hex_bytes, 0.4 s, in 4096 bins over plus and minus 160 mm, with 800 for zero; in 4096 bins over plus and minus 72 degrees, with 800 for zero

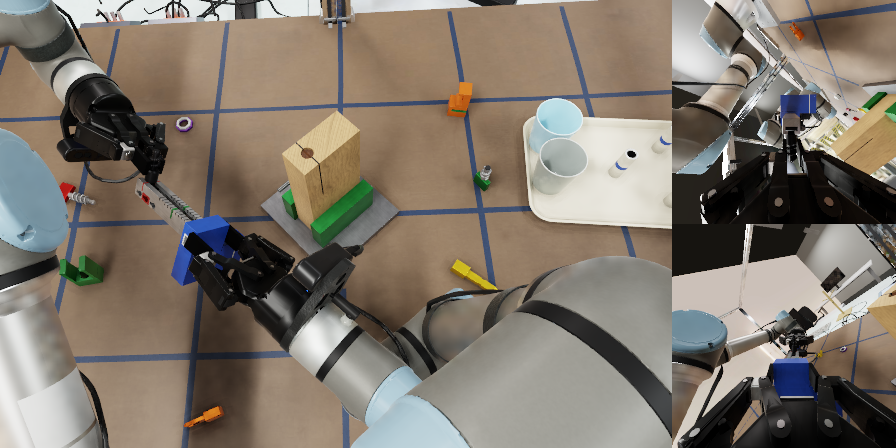R -184 570 246, -75 -6 66, 43 71 56, 55. L -274 570 352, 66 -8 -74, 59 67 45, 17. Camera 809, -4 91 41, 100 4 0

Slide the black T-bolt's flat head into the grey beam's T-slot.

800800800800800800D907FB80D82F800800800FFF
